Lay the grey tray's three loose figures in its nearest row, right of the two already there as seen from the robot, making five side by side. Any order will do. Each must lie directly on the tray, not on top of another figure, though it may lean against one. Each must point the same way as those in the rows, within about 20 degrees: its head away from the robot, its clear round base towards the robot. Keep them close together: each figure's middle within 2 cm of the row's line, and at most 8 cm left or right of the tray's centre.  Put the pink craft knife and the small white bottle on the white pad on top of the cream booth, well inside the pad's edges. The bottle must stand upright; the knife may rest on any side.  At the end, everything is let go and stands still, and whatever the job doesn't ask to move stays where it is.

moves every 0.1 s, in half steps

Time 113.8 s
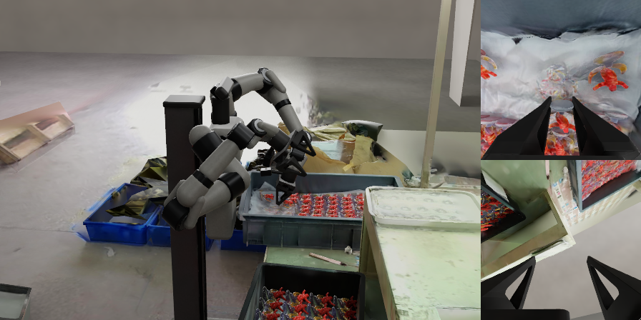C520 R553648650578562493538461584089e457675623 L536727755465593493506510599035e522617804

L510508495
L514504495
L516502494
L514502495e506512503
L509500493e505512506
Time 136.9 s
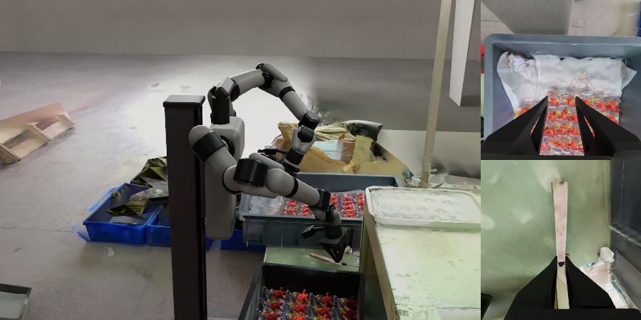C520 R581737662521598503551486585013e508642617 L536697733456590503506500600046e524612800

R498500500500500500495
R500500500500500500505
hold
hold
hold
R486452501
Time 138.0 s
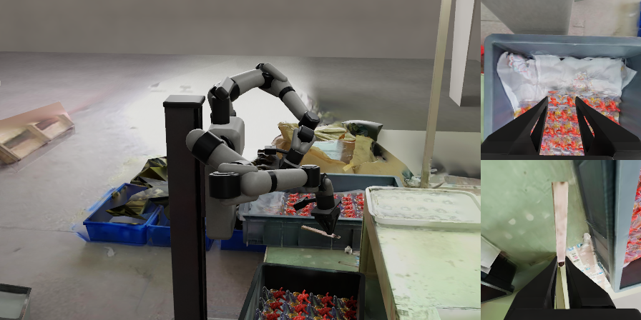C520 R572709662519598503551488585013e489648611 L536697733456590503506500600046e523612800

R494376482497506494500
R502376476493510493500
R509376469493510493500
R512380461493510493500
R520380454491512491500
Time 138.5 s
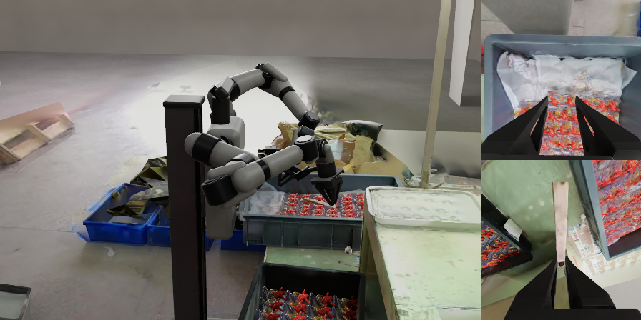C520 R573683656522597497557489582013e486651611 L536697733456590503506500600046e523612800

R518382456489512493500e509446507
R531390449489512493500e515430511
R543406444487512495500
R545448445492510501500
R548458453494506499500
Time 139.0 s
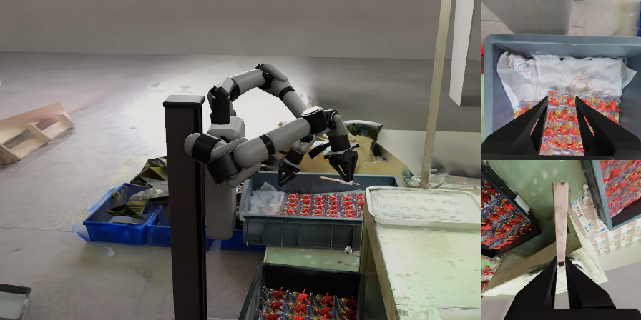C520 R583657642528595487565491575013e490635613 L536697733456590503506500600046e523612800

R552466459496504498500
R535478472
R539486472494502499500
R551492467494502499500
R562492452494506499500e536432535
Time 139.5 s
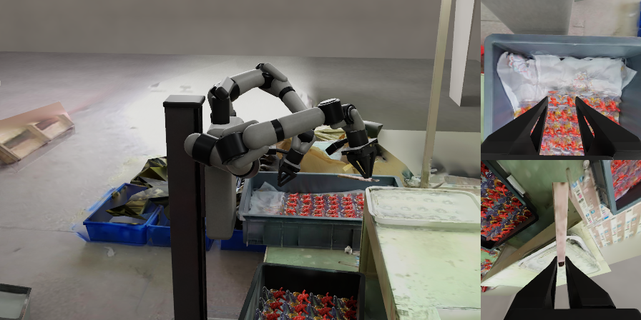C520 R593652634530594484567491574013e496624617 L536697733456590503506500600046e523612800

R539502468e525446528
R539498470494504501500
R555484468496502496500
R564492457496504496500
R542510474
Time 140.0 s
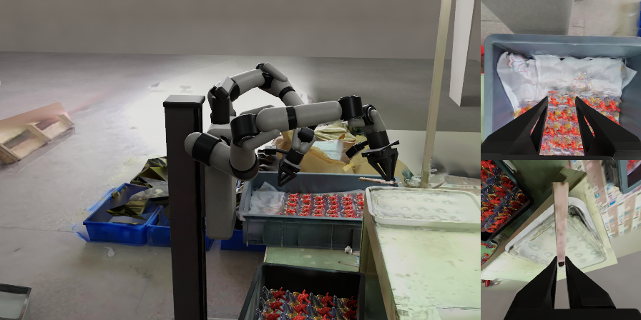C520 R607650623531593480569492572013e507614626 L536697733456590503506500600046e524612800

R540514474496502502500
R551504467496504500500
R557502462496506500500
R542510476
R535522485
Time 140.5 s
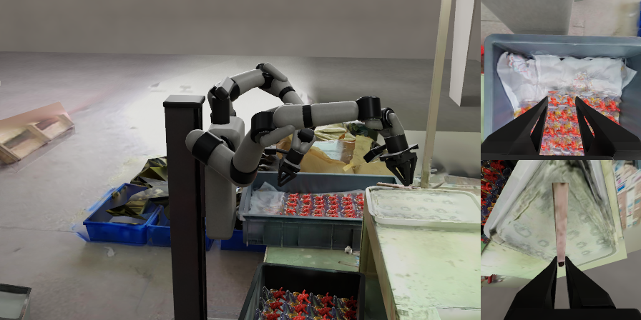C520 R617650616531592477572493569013e519614633 L536697733456590503506500600046e524612800

R529526489
R525528491498502502500
R520524494
R516518496e523530506
R514512495e520532504
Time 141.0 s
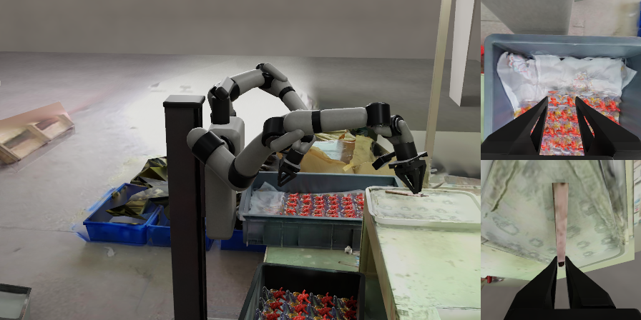C520 R623655612530592476572494569013e527620637 L536697733456590503506500600046e524612800

R508518499
R504520504
R500520502
R500522502
R500516500500500500515
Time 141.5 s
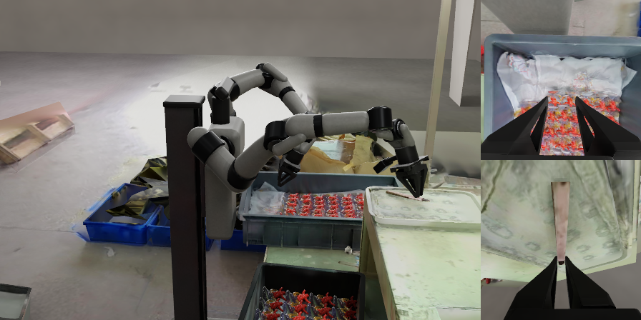C520 R624657613530592475572495569013e528623637 L536697733456590503506500600046e524612800

R500510498500500500515
R500504500502500500511
hold
hold
hold
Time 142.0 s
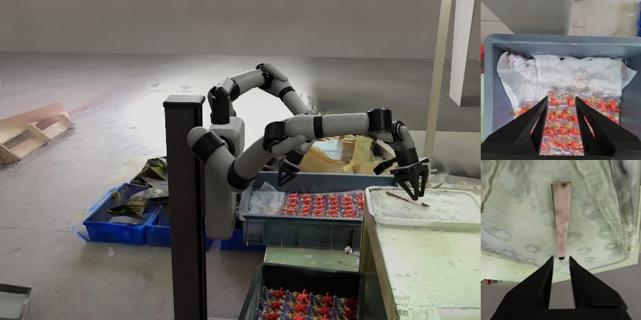C520 R624659613530592475572495569026e528623637 L536697733456590503506500600046e524612800

hold
hold
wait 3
R485458514498492498500
R468418525498482496500
R453418533493474495500
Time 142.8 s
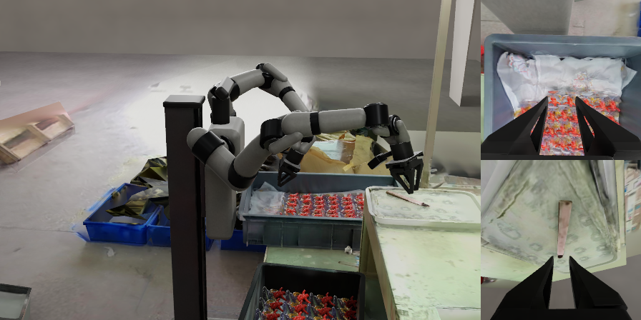C520 R620652617532592478566495575026e524620635 L536697733456590503506500600046e524612800

R445440536493472491500
R454478523496480496500
R453498515496482496505
R444500524493476495505
R449498531495476494500
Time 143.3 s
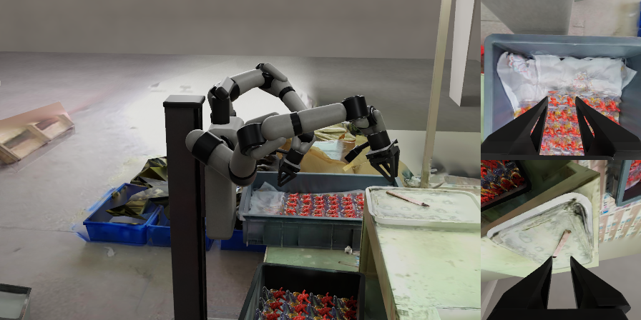C520 R608649626539590484547495588030e509621624 L536697733456590503506500600046e523612800

R448492523493478495500
R442496528493474495500
R449498529493476495500
R450498525493478493505
R445502532491472495505
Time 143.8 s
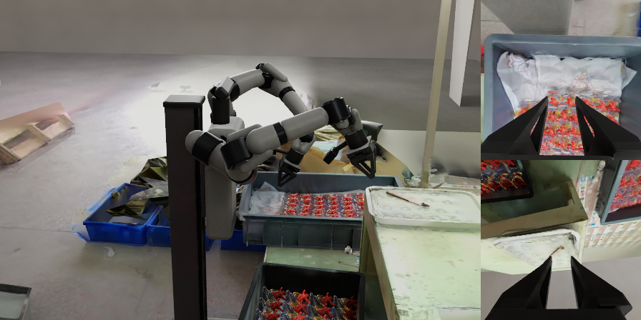C520 R595650634545589490526497596033e499628617 L536697733456590503506500600046e523612800

R453500529493476495500
R457506528495476492500
R451514537493470493500
R466514525494478497500
R472528523496478496500
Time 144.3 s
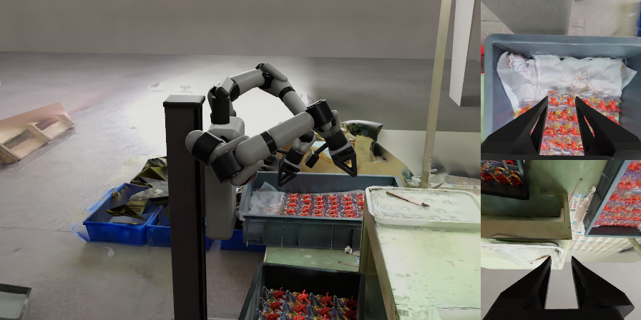C520 R584653643551586497504501600034e492636614 L536697733456590503506500600046e523612800

R469538533493468495500
R474530527496476496500
R486540519496480498500
R487548527493474495500
R484546526496478498500
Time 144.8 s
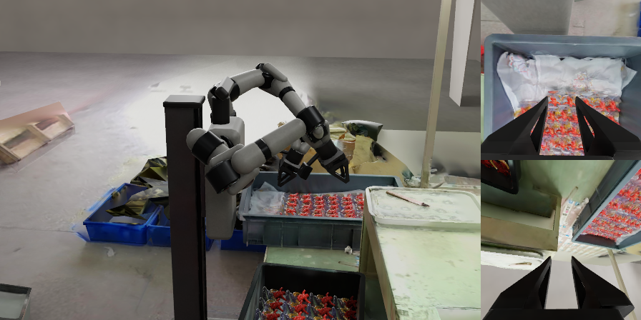C520 R580660650554584506482505598034e489642613 L536697733456590503506500600046e523612800

R492552521496480498500
R500554522493474495500
R497560526494476497500
R502564522496478498500
R507562527495474494500
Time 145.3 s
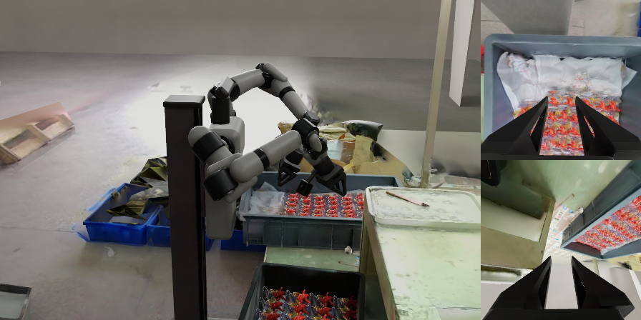C520 R579675656554583515460509591034e487649613 L536697733456590503506500600046e523612800

R506562523496476496500
R503564528496474496500
R507564527495474494500
R503564528496474496500
R502566524494474499500e506500495
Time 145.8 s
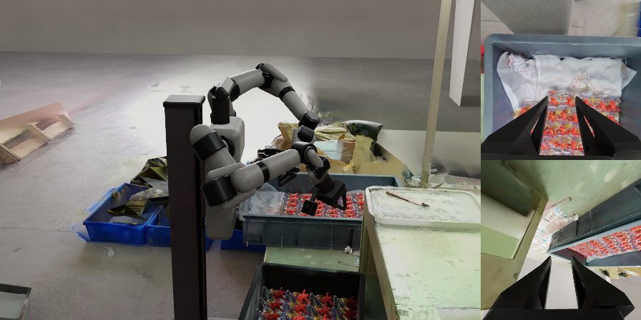C520 R580691662552582524442514580034e486653613 L536697733456590503506500600046e523612800

R507566527494472497500e512494495
R509550527493474495500
R516542525493470491500
R515560527493464493500
R504554516496478498500
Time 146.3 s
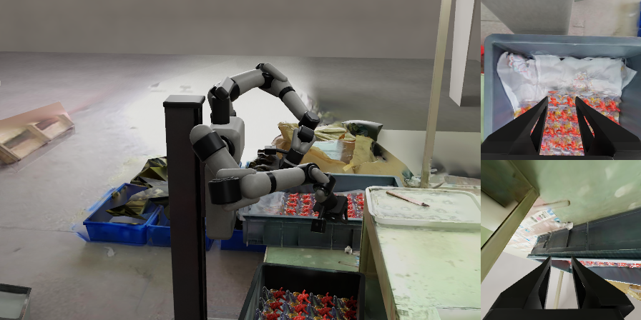C520 R582706669549581533424520562034e491652613 L536697733456590503506500600046e524612800

R508544515496476498500
R516548517493466495500e540464502
R516556517493464495500e555438505
R512540519493468495500
R524510520493472489500
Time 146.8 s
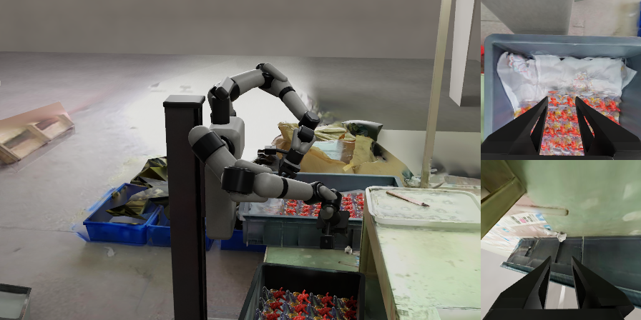C520 R585719672542581542412524542034e500645614 L536697733456590503506500600046e524612800

R515510507493484495500
R506516503496488496500
R507516507498486496500e532464515
R505520506496486498500e538458518
R506514503494490497500
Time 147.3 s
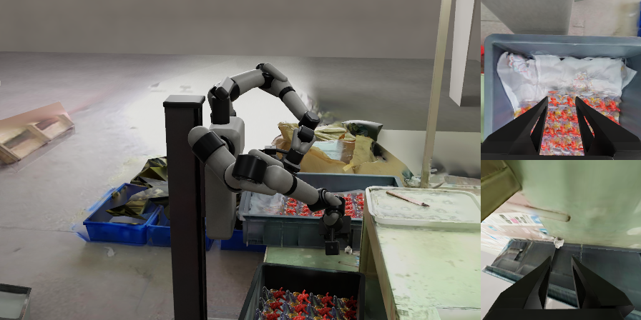C520 R585724674537582544408524532034e508638617 L536697733456590503506500600046e524612800

R515500507497490492500
R510508503497490494500e530470519
R509512505498490496500e537462525
R506512501496492498500
R508498503498494496500
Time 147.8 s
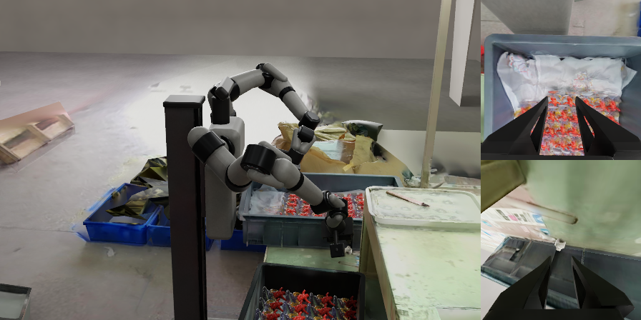C520 R587727674536582545407527525034e513633621 L536697733456590503506500600046e524612800

R504496502e509488507
R502496504e507488505
R504496502
R504496502
R502496502
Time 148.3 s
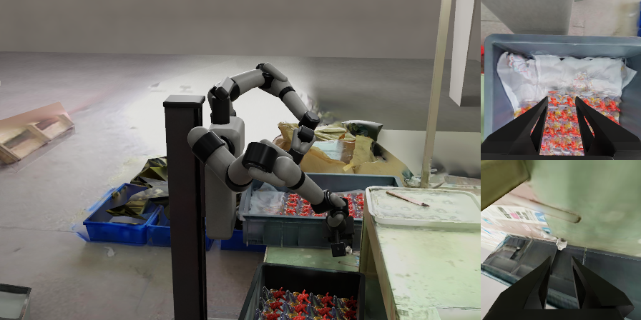C520 R588726675536581545407528524034e514632622 L536697733456590503506500600046e524612800

hold
hold
hold
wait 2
R502506502500500500505
R503510506500500500505
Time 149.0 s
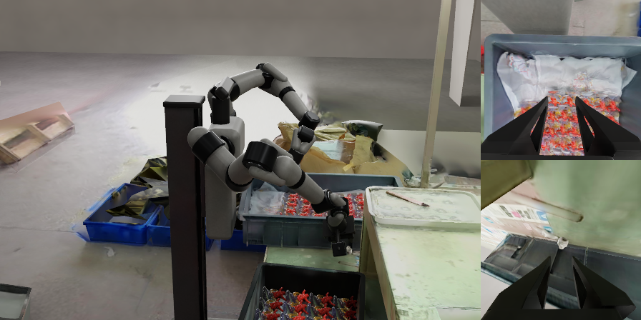C520 R588726675537581545407529523037e515632622 L536697733456590503506500600046e524612800

R503510508e524480522
R503514506e529474525
R504514504
R507508505
R507510505
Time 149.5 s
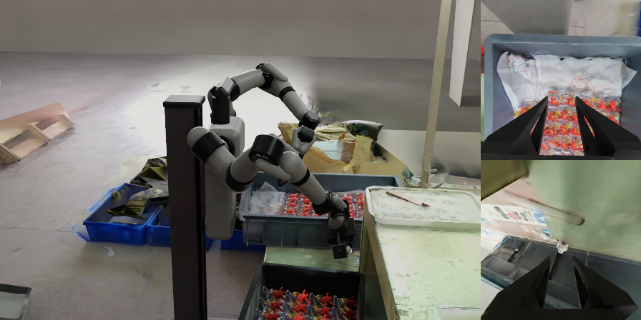C520 R589729676537581545407529523038e519629626 L536697733456590503506500600046e524612800

R503514508e522490520
R503510510e524486524
R502512504
R506510503
R509510505
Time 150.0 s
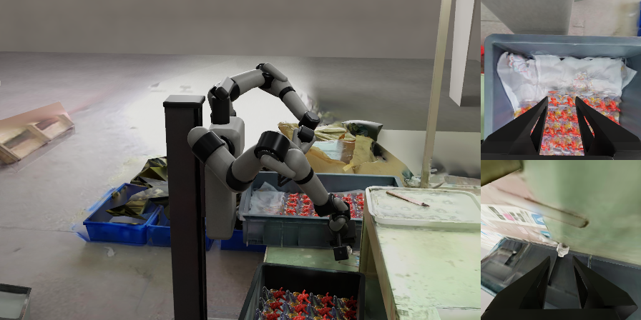C520 R590731677537581545407530523038e523628629 L536697733456590503506500600046e524612800

R501516508
R505514512
R507510509
R505510510
R505512510
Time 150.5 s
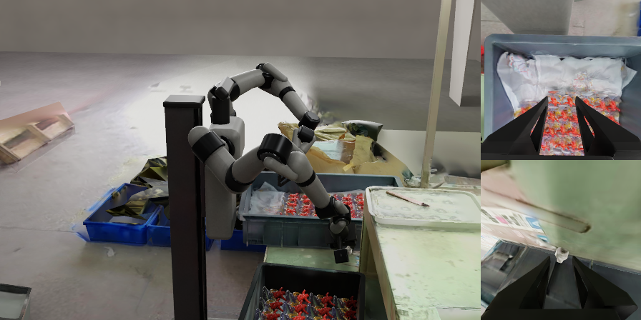C520 R591734678537582545407529523038e525630630 L536697733456590503506500600046e524612800

R505510510
R503512506
R501512506
R501512506
R501512506
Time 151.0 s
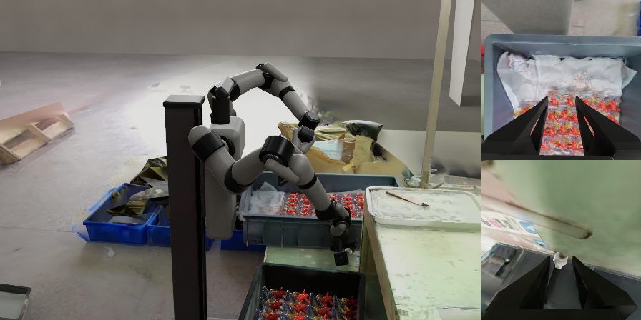C520 R591737679537582545407529523038e526632631 L536697733456590503506500600046e524612800

R502514504
R500518504
R500500500
R500500500
hold
R500500498
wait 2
R500500498
R500500498500500500495
